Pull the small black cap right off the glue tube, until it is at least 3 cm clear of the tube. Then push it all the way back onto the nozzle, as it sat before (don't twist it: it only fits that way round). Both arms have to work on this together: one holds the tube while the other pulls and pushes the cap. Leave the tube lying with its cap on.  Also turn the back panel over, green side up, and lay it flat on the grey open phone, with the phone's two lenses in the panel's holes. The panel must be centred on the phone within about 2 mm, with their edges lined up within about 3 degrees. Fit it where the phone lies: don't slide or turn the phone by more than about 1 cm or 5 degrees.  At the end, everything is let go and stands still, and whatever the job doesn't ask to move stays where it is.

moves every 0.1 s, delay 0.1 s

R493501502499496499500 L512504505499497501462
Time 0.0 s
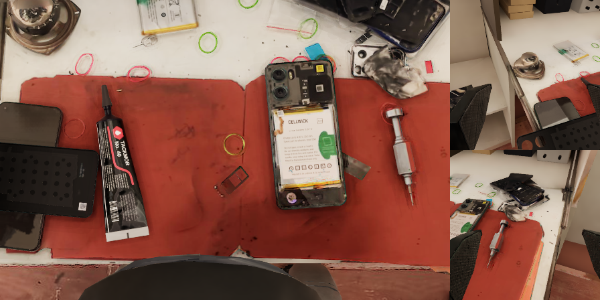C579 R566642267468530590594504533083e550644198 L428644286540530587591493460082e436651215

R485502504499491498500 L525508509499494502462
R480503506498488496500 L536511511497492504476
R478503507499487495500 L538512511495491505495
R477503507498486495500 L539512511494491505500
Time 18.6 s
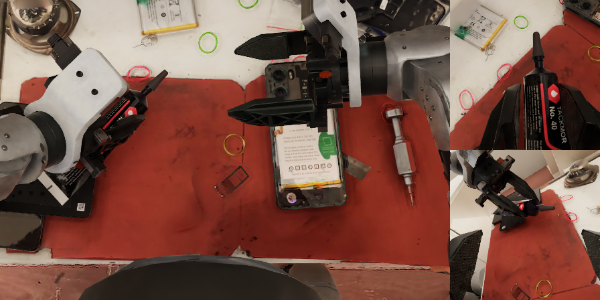C579 R499647293402518498509554584082e555640252 L474660292551572546568499426030e418623242

R505491502483508513500 L496504499500478500490
R505491502483507513500 L496505498500478500490
R506490501483507514500 L497506499500478499490
R506491501483507514500 L497508497499477499490
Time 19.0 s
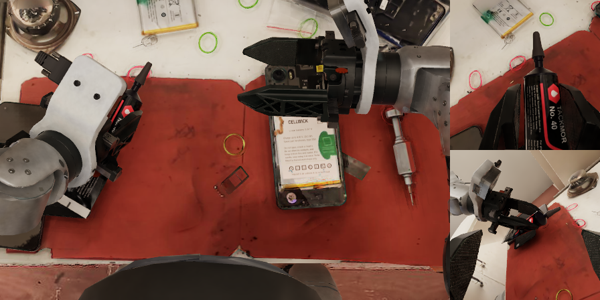C579 R501645294400503507507570571082e554643249 L472660292536571560585501447030e419628241

R505491501483507514500 L496510496498477499490
R505491501483506514500 L496511496498478500490
R505491501483506514500 L495513496499478500490
R506491501484506514500 L496514495499478500490
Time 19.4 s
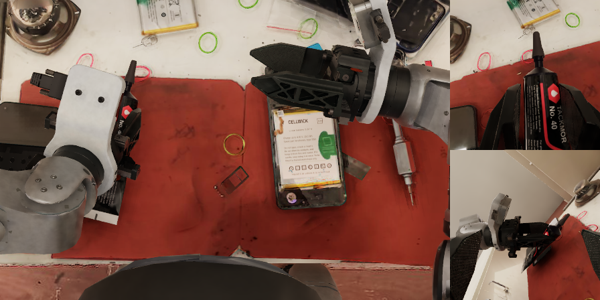C579 R503642295402490518501583556082e552646246 L470663292519572567596500473030e422635241

R505491500484506513500 L496515495500482501490
R504492499486505512500 L497514496500487501490
R503493498489503509500 L497512496500492501490
R501494498493501507500 L499510497500496501490
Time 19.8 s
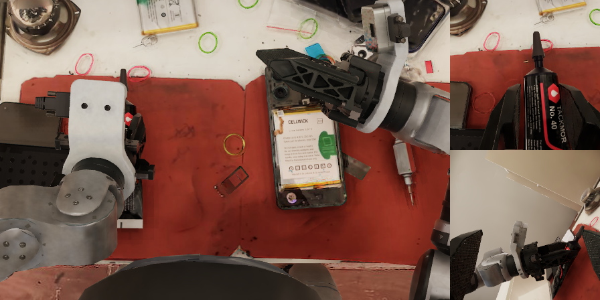C579 R505640296407480530493591540082e549649244 L469668291505572569600499493030e427642239

R500495497495500505500e505500495 L500509497
R499497497495500505500e507499494 L501509497
R498497497495499505500 L502509496
R496496497496499505500 L503507496
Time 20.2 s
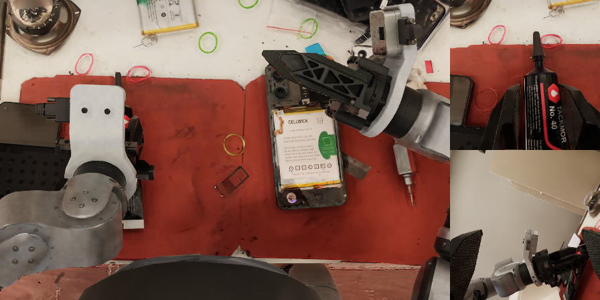C579 R507639297409477535490593535082e549650242 L468670291502572570600501497030e428643238

R497498496497498503500 L503506497
R497499496499498502500 L503506497
R496500496e507498497 L503505497
R497500497e507498498 L503504496
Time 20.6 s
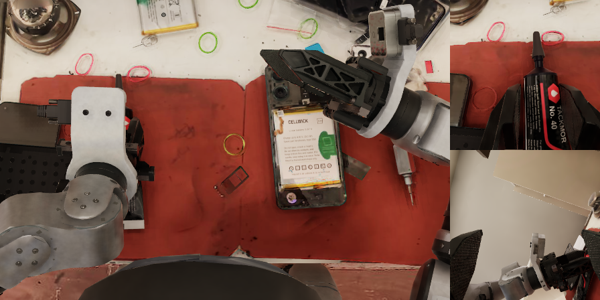C579 R507638297410475536488593533082e549650241 L468672291501572570600501497030e428644237

R496500496 L504503496
R497499497 L504502496
R498500498 L503502497
R499500498 L503502497
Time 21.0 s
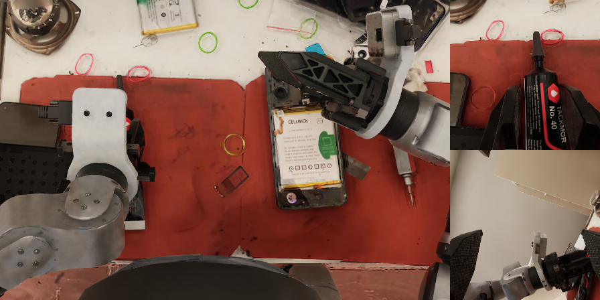C579 R506638296410474535486593533082e550649241 L468672291502572570600501497030e428644237

L503501497
L502501498
L502501498
hold
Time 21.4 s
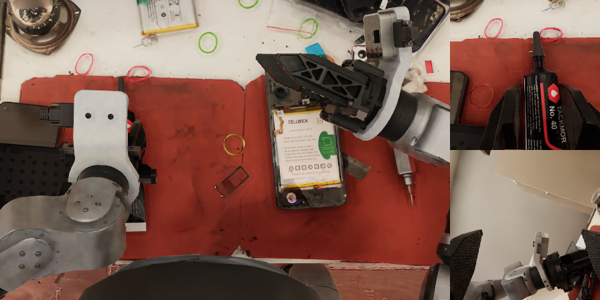C579 R506638296410474534486594532082e551649241 L468672291502572570600501497030e428644237

hold
hold
L501501499499500500516
L501501499499500500516
L500500500500500500513
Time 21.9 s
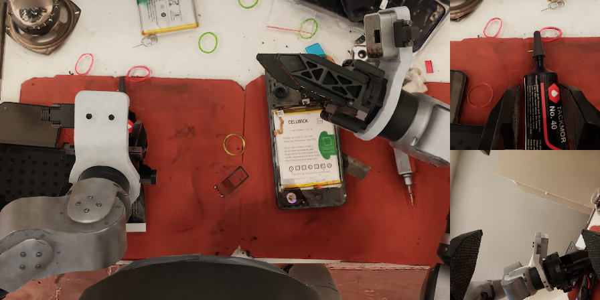C579 R506638296410475534486593533082e551649241 L469672290502572570600501496037e428644237

hold
L498499501
L498499501
L498499501
L498489503
L498479505
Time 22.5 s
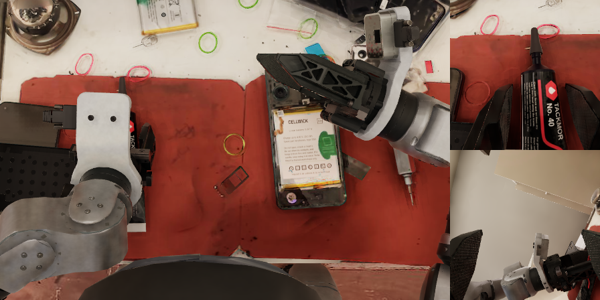C579 R506638296410475534486594533082e551649241 L469672290503572570600500496044e428644237

L498478503498507501500
L494483500497513503500
L493490497497518504500
L495494496497521503500
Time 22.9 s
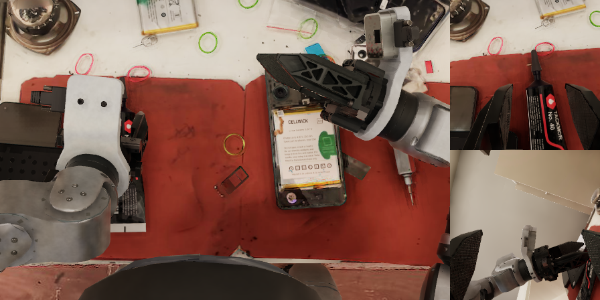C579 R506638296410475534486594533082e551649241 L468665292508572569599502487044e425638240

L494496496497522503538
L493498495496523503538
L492499495496522504524
L490498496497522505506
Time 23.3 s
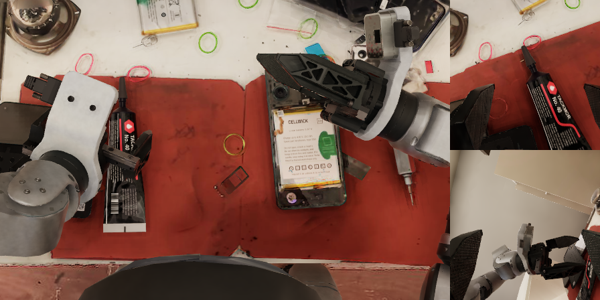C579 R506638296410475534486594533082e551649241 L468664289525576560591502459079e419629239

L489499495498521505500
L488499495498521505500
L488499495499521505500
L487499496499521505500
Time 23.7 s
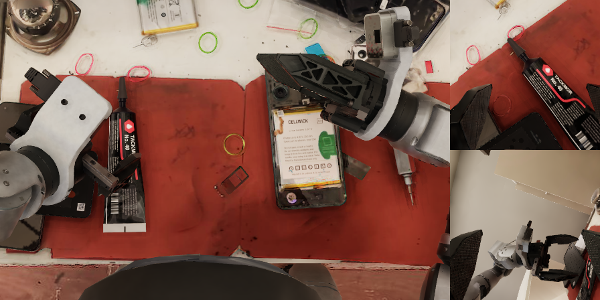C579 R506638296410475534486594533082e551649241 L466664286539579548576502435081e416622237

L487499496499521505500
L488498497499521505500
L488499495499521505500
L487501493499521505500
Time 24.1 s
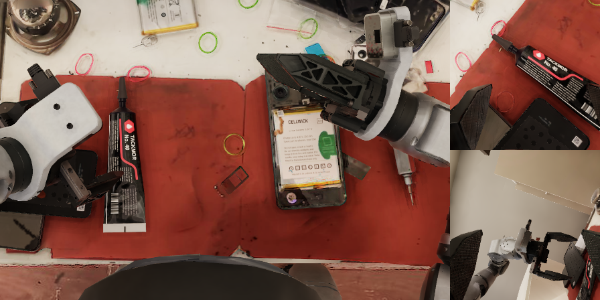C579 R506638296410475534486594533082e551649241 L464664283548581534555502416081e415616235

L487501493499521505500
L488501493499522505500
L488501493499522505500
L487502493499521505500
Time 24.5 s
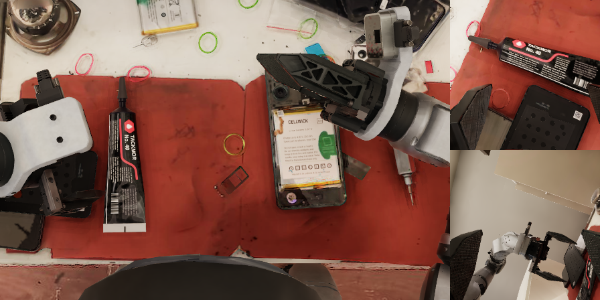C579 R506638296410475534486593533082e551649241 L463664279553583517529501404081e414613234

L488501496499513505500
L489501497499510505500
L490501496499511504500
L490501496499512504500
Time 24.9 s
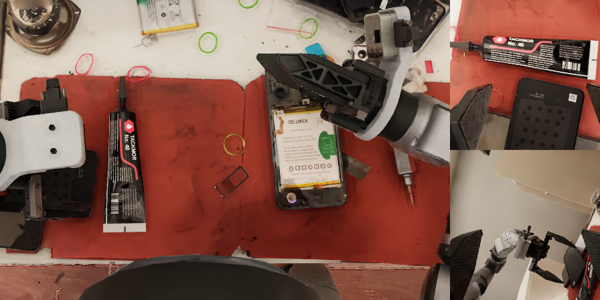C579 R506638296410475534486593533082e551649241 L461665276553585505510500400081e415613235

L492501498500508503500
L493501498500508502500
L494501497499510501500
L494501499500507501500
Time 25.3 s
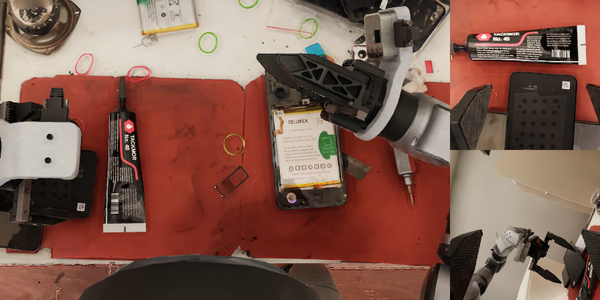C579 R506638296410475534486593533082e551649241 L459665274550586497496499400081e415613236

L496500502
L497499503
L497499503
L498499503
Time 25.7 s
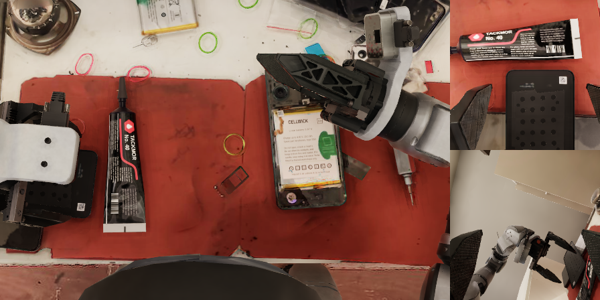C579 R506638296410475534486593533082e551649241 L459666273550587494491499400081e415614236

L498499503
L497499503
L498499503
L499499502
hold
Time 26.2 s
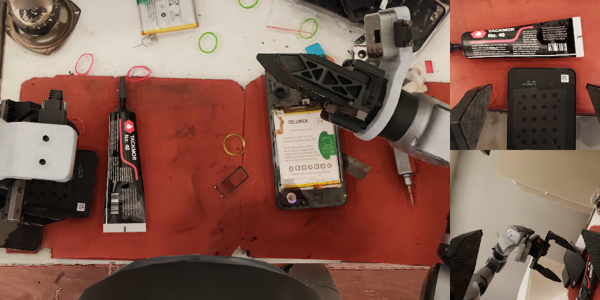C579 R506638296410475534486593533082e551649241 L458666274550587495492499400081e415614236

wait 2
L500505498
L501510496500501499500
L502515495
L503517496
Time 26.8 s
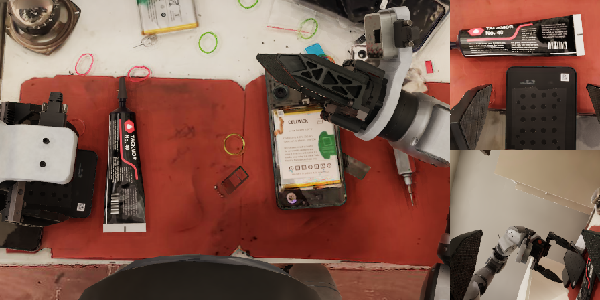C579 R506638296410475534486593533082e551649241 L458667273549587495492499400081e415614236

L503516497
L502515498
L502512498
Re505498499 L502509498
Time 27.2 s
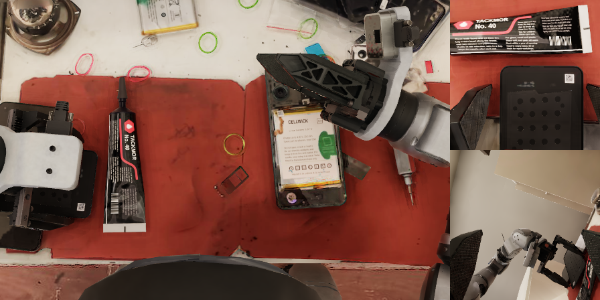C579 R506638296410475534486593533082e551649241 L458672273550587495491499400081e415617236

Re506497499 L502505497
L502503498
L503502498
L503502498
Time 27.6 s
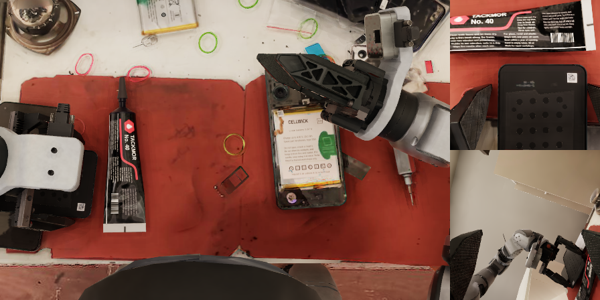C579 R506638296409475534486594533082e552649241 L458673273550587495491499400081e415618236

L503501498
L502501498
L502500499499501499460
L501500499500501499460
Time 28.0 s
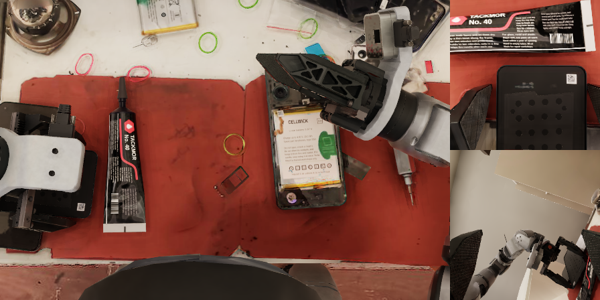C579 R506638296410474534486593533082e552649241 L459674273550586495491499400078e415618236

L500500499500501500460
L500500500500500500460
L499500500500500501460
L502490500502501500490
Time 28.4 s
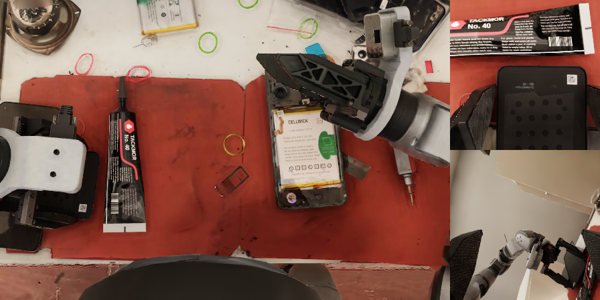C579 R506638296410475534486593533082e552649241 L459674273551586494490499400074e415618236

L505479500505503498490
L511474500510507496490
L517474502515510494490
L522476501518512492490
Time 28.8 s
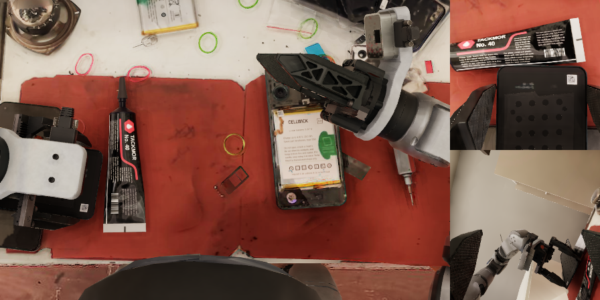C579 R506638296409475534486593533082e552649241 L462668272553585498485506401074e415615235

L522476501519512492490
L522477501519512492490
L522479501520513493490
L521482501520513493490e499502496
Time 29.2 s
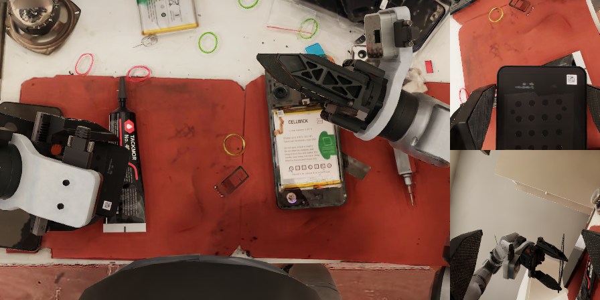C579 R506638296409475534486593533082e552649241 L470661272562578507474529408074e414611233

L521484500520513493490e499506496
L522485502520512493490
L523486501520513492490
L523489499519513492490
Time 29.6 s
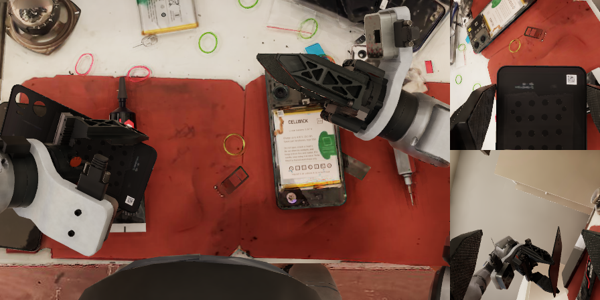C579 R506638296410475534486593533082e552649241 L477656272570570515465552422074e414613232

L523491499519513492490
L523494498518513492490
L523495497518513492490
L522497497517512493490
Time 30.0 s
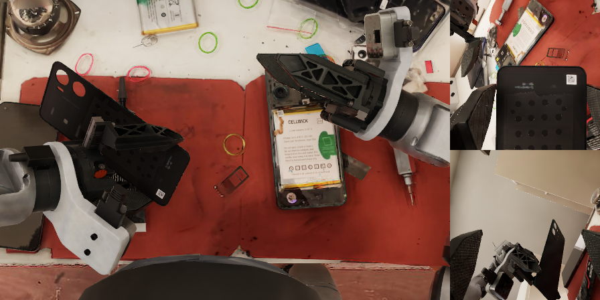C579 R506638296410475534486593533082e552649241 L485652272579558519461572443074e415620233

L522497497518512493490
L522497497518512493490
L521497496517513493490
L521497496517513493490
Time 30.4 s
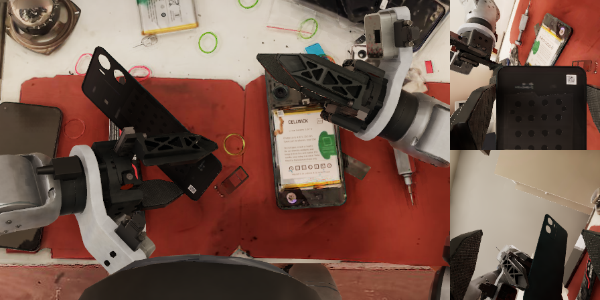C579 R506638296410475534486593533082e552649241 L493650272587546518462586467074e417628235

L522498496517513492490
L522498495517513492490
L522498495517513493490
L522497495517513493490
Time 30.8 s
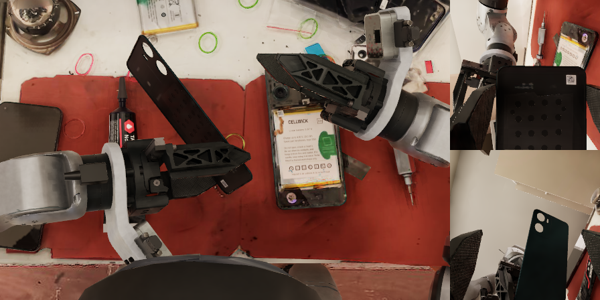C579 R506638296410475534486593533082e552649241 L500649271593533514467594493074e422635238

L521497495516512493490
L514499496511509495490
L511499496509507496490
L511498496508507496490
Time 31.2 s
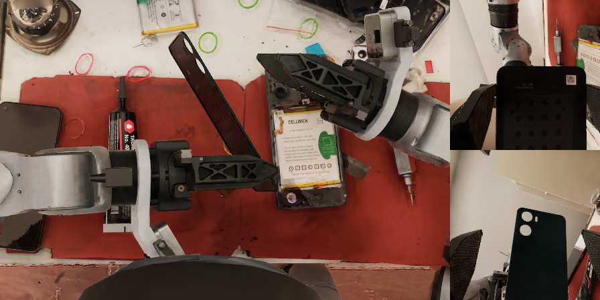C579 R506638296410475534486593533082e552649241 L506648270597525507474596514074e426639242

L513497496508507495490
L511497496507506496490e511509505
L508498496505505497490
L507496497504504497490
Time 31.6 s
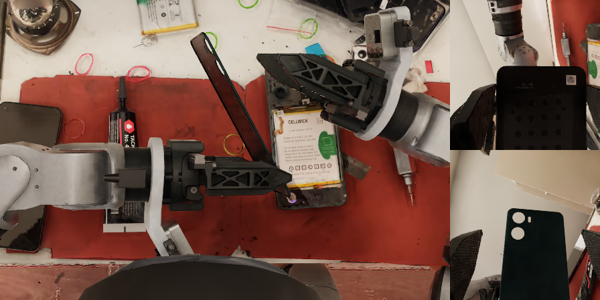C579 R506638296410475534486593533082e552649241 L509648269598521503479595524074e429642244

L507497498504504497490
L508495497505505496490
L508496497505505496490
L506497496503504497490
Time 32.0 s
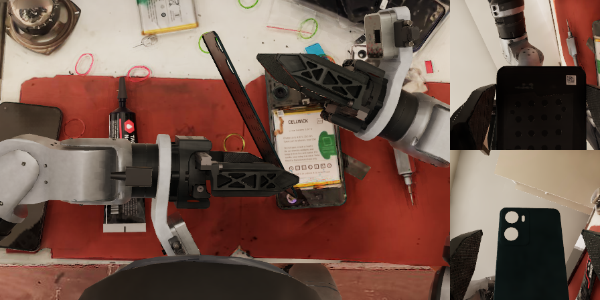C579 R506638296410475534486593533082e552649241 L511648270598518500483594531074e431643245

L504497496501503498490
L503497496
L503497497
L503497497
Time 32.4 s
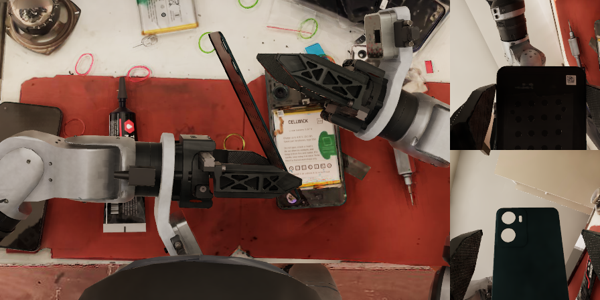C579 R506638296410475534486593533082e552649241 L512648270598518499484593533074e432643246

L503496497
L502497497
L502497498
L501498498
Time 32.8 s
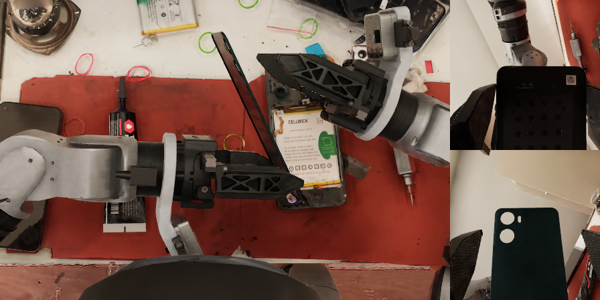C579 R506638296410475534486593533082e552649241 L512647269599517498485593533074e432643246

L501499499
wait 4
R494499498
R489498496500501501500
R487496494
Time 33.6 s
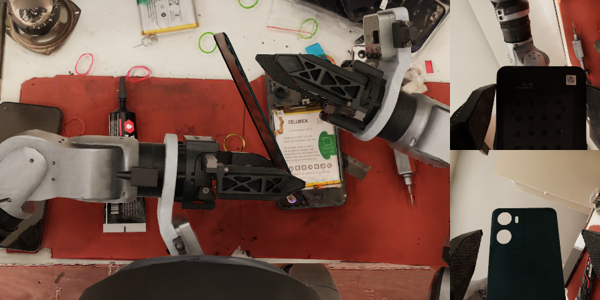C579 R505638295410475535486594532082e552649240 L512647269599516498486593533074e432643246

R492496496
R494496497
R494498498
R493498497
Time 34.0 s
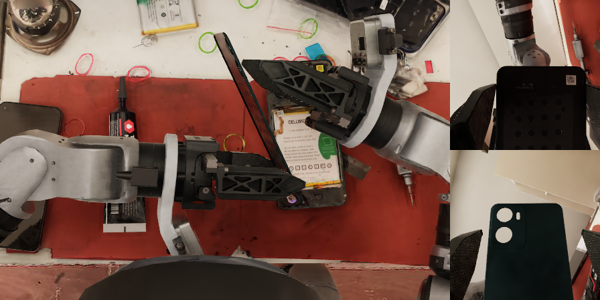C579 R502638294410475535486594532082e550651239 L512647269599516497486593533074e432643246

R493499497
R493499496
R492499496
R493498496
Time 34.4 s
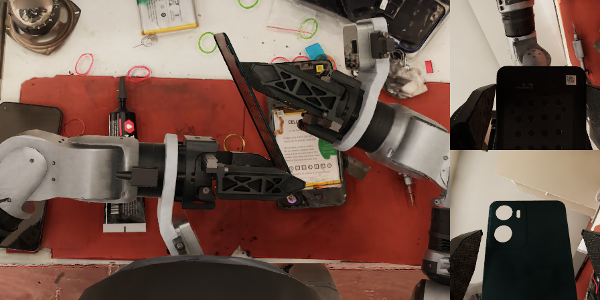C579 R500638293410474536486594533082e548652238 L512647269599516497486593533074e432643246

R495498497
R497499498e494503499
R497499499e494502500
R498500499
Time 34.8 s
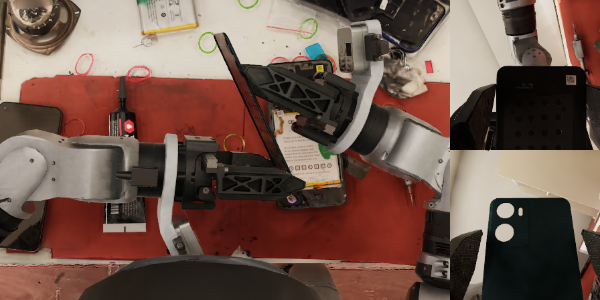C579 R499637293410473535485593533082e547652237 L512647269599516497486593533074e432643246

hold
hold
hold
hold
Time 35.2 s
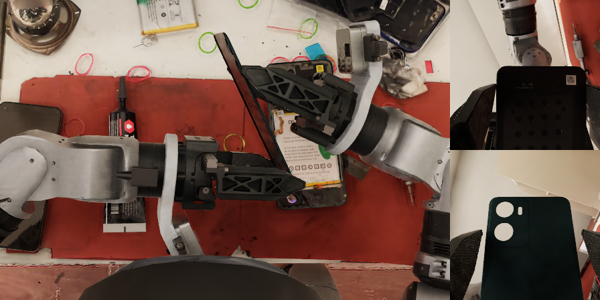C579 R499637293410474535486593533082e547652237 L512647269599516497486593533074e432643246

hold
hold
R500500500501500500460
R500500500500500500460
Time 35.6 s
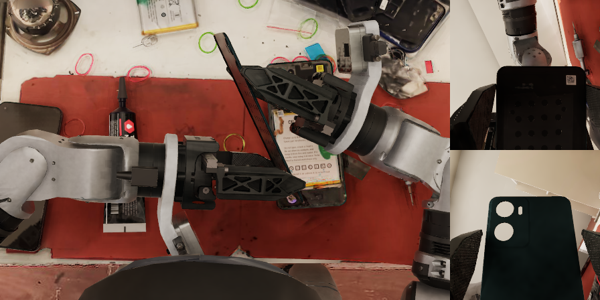C579 R499637293410474535486593533078e546652237 L512647269599516497486593533074e432643246

R500500500500500500460
R500500500500500500460
R500500500500500501460
L500500500500499500514
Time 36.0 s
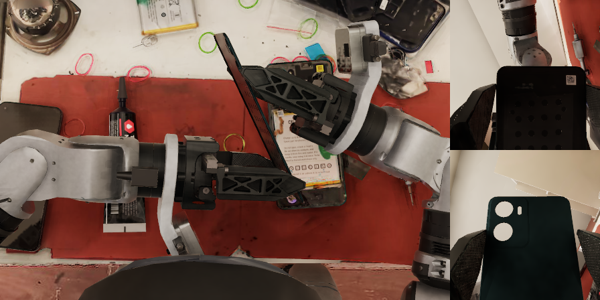C579 R499637292410474535486593533074e546652237 L512647269599516497486593533074e432643246

L500499500500499500510
L500499500500500500508
hold
hold
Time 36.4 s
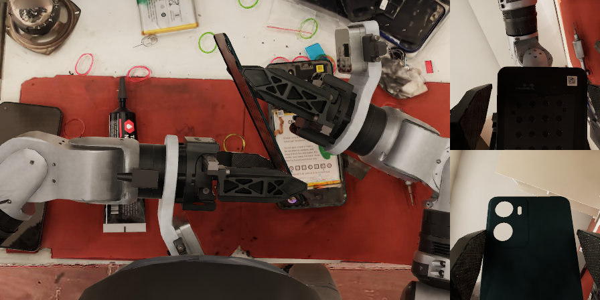C579 R499637292410473535485593533074e546652237 L513647269599516498486593533081e432643246

hold
L492501496
L484501492
R507501504500501498490 L473501486
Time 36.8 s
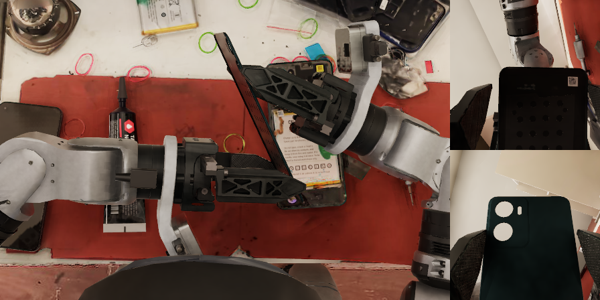C579 R499637293410473535485593533074e547652237 L512647268599515497486594532081e431643245

R515501507500501497490 L466501484
R517506507501504490490 L464500481
R515511505502507484490 L465500481
R510513501503508479490 L470500483503500501500
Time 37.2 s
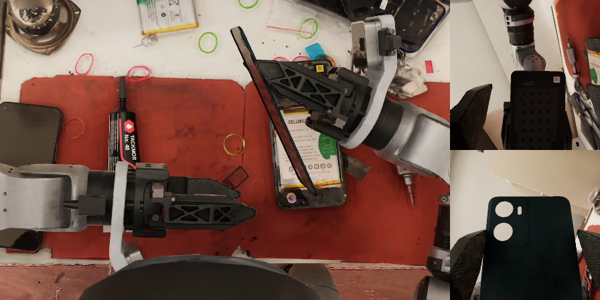C579 R503639294409480537493594533074e549651238 L500647262599514498487594531081e423639236

R508513500504509478490 L474500486503500502500
R507511499504509479490 L485500493503501502500
R507512499504509479490 L492501497502501502500
R507512500503509478490 L497502499
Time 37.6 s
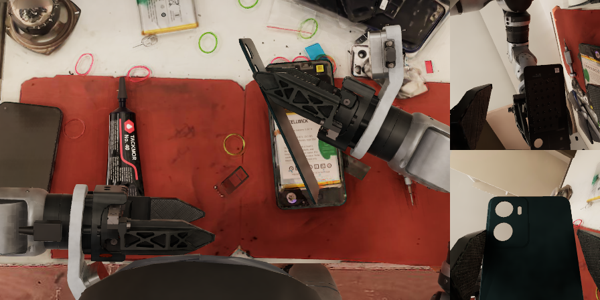C579 R505645294411503546521591535074e551651234 L493646258599514498488594533081e419634229

R506512500503509478490 L497504499
R506512499503509478490 L497504499
R506513499503509478490 L497504499
R506513498503509478490 L498503499
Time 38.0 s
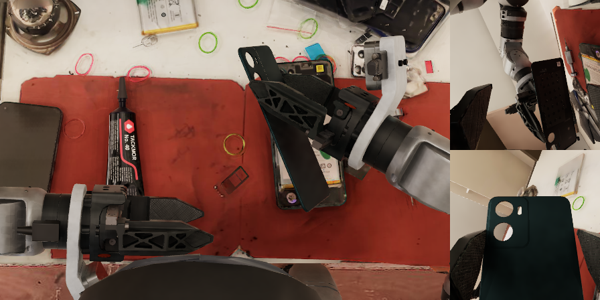C579 R507650294421525555548581533074e552651231 L493647258599514498487594533081e419634229

R506513498503509478490 L499502500
R506514498503509478490
R506515499503509478490
R507516499503509478490
